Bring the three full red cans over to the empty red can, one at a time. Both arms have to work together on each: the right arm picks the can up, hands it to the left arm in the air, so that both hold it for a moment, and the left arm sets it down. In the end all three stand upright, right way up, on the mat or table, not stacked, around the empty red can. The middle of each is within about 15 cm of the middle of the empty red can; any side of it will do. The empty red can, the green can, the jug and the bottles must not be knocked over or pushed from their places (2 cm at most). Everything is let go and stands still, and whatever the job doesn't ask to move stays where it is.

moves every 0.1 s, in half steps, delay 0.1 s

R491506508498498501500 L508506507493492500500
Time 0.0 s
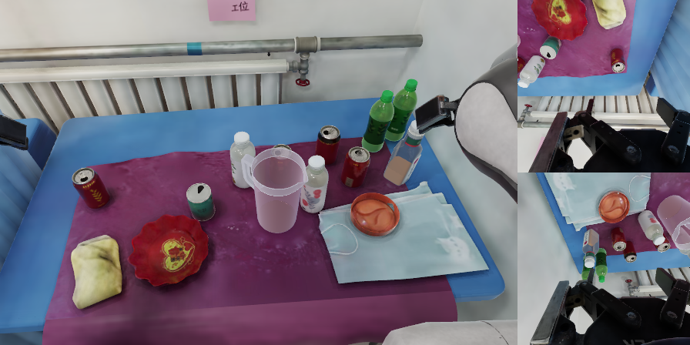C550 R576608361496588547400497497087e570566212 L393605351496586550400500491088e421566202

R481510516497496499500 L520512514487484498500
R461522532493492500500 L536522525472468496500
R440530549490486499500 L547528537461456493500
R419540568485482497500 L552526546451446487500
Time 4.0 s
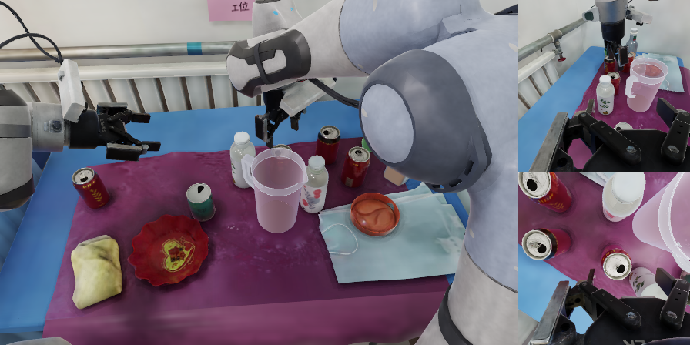C550 R512665411509599491428501430087e548553316 L446631387583543536540500408088e416539265

L498500504
L498500504
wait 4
R500514504
R498530508
R497560511
R497586511
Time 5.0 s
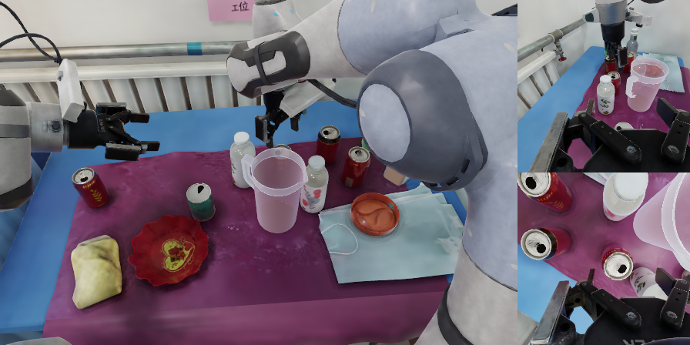C550 R512667412509599492428501430087e548554317 L446631387583543536540500409088e416539265

R497594506
R499594503
R500574500
R501556497
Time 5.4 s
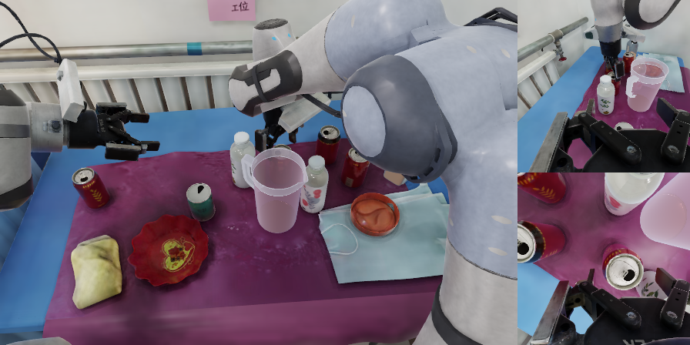C550 R511681413509599491429500430087e546558322 L446631387583543536540500409088e416539266

R501534497
R502522496
R502510496
R502504496
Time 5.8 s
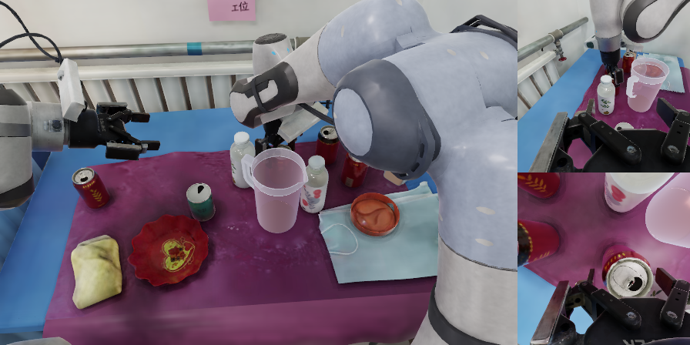C550 R511687414509599491429500430087e544561325 L446632387583543536540499409088e416539266

R502500496
R501500495
R501500495
R501500495
R501500495
R501498495
R501498495
R500496496
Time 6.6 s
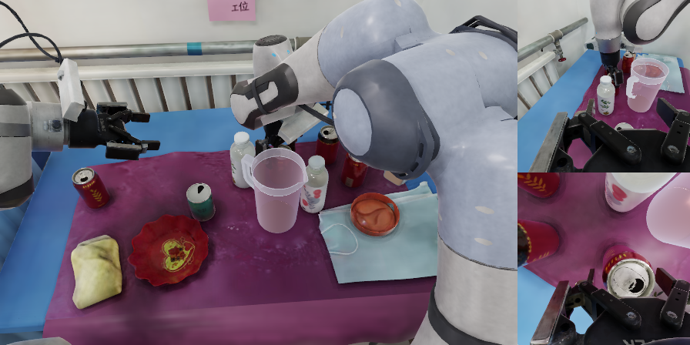C550 R512688414509599491429500430087e544562325 L446631387583542536540499408088e416539266

R500496496
R501494497
R501494497
R501494497
R501494497
R501494497
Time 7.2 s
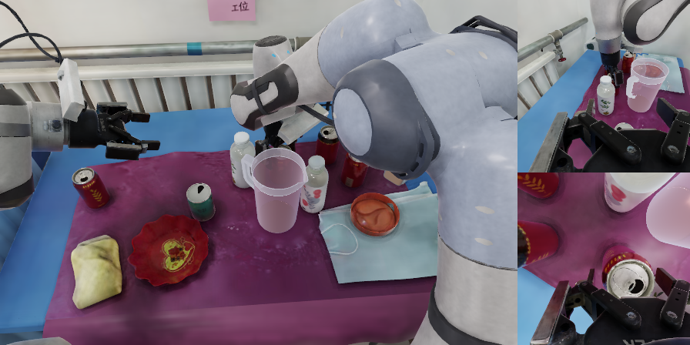C550 R511688413509599491428500430087e544561325 L446631387583542536540499408088e416539266

R501496497
R501498497
hold
hold
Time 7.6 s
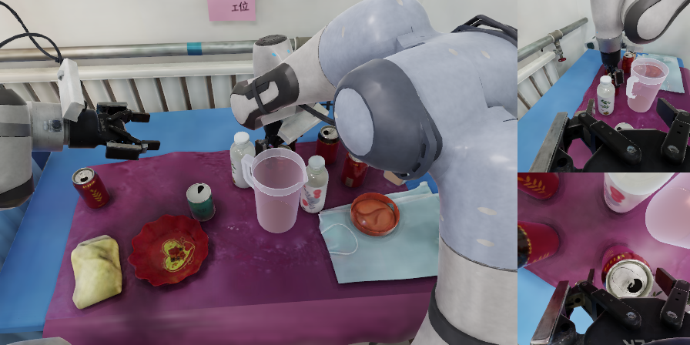C550 R511688413509599491428501430087e545561325 L446631387583542536540499408088e416539266

hold
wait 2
R500500500500500500460
R500500500500500500460
R500500500500500500460
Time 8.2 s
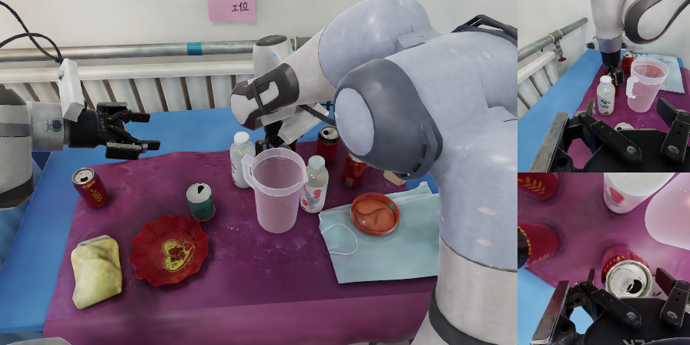C550 R512688413509599491428500430080e545561325 L446631387583542536540499408088e416539266

R500500500500500500460
R500500500500500500460
R500500500500500500460
R500500500500500500460
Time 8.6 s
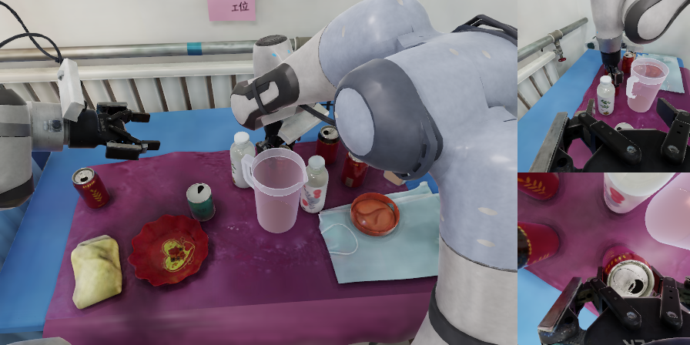C550 R512688413509599491428501430067e545561325 L446631387583542536540499408088e416539266

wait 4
R500478500
R500456500
R500410500
R500368500
R500330500
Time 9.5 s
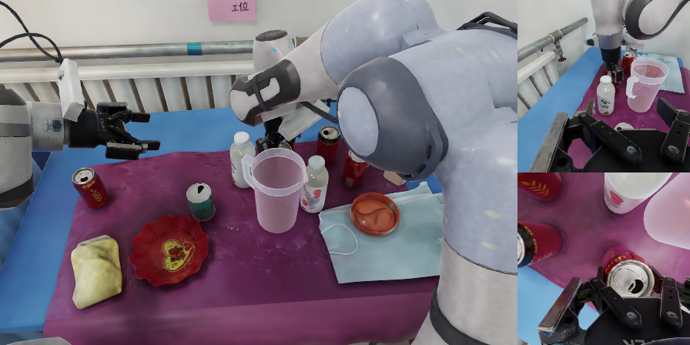C550 R512683413509599492428501430067e546559323 L446631387583542536540499408088e416539266

R500308500
R489306497498488501490
R478312494498474501490
R440338484498454501490
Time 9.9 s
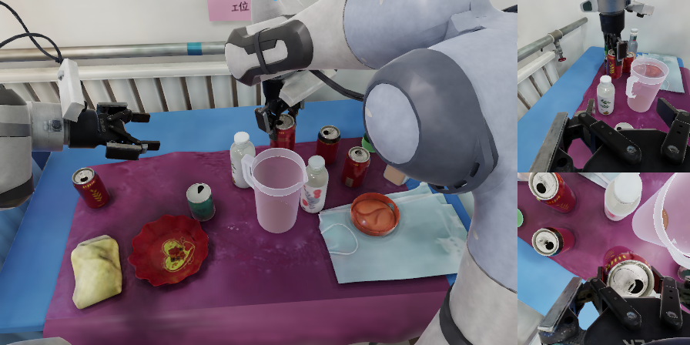C550 R512656412510599492429501430067e549552314 L446632387583543536540499408088e416539266

R407362475497438502490
R370410464497426502490
R348446457497420499490
R334478453497418499490
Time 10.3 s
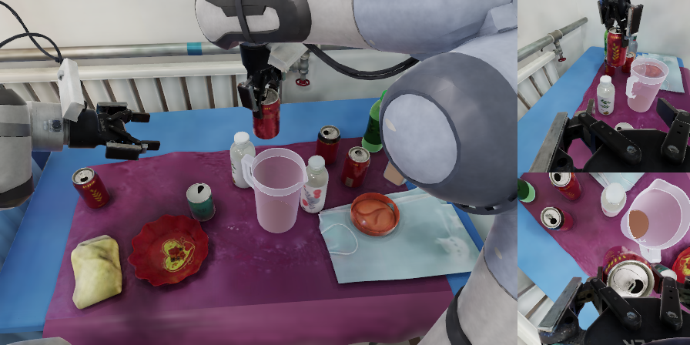C550 R499636407510599495450501413067e549548308 L446631387583543536540500408088e416539266

R328494452497418499490
R343502462495426499490 L507508505
R357506472495436499490 L516516512
R387508489495452499490 L533530525
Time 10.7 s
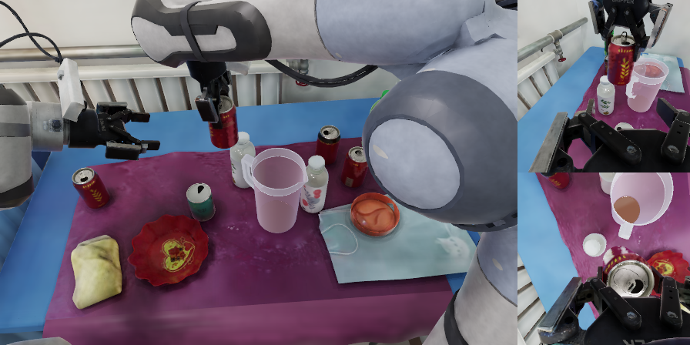C550 R475633397512599500485502401067e543549306 L446631387583543536540500408088e416539266

R409508500496464500490 L549544536
R435506508496474500490 L562554547
R450504510495480499490 L571556558
R468502512495484499490 L566550558
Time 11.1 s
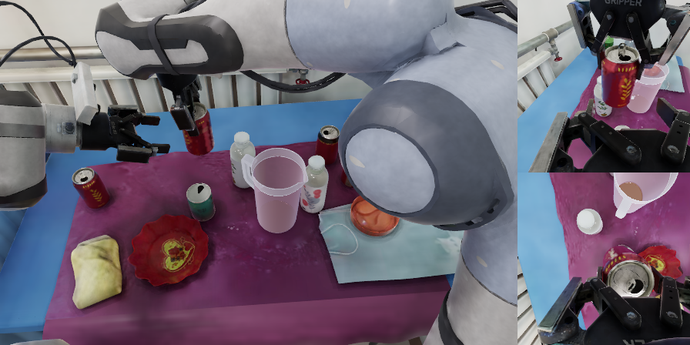C550 R463634394512599502501502400067e539552308 L452635388583543534538500408088e416539269

R475502512495488499490 L558542556
R479502512496490500490 L545534550
R482502513496490500490 L536528546
R484502512496490500490 L529524541501494497500
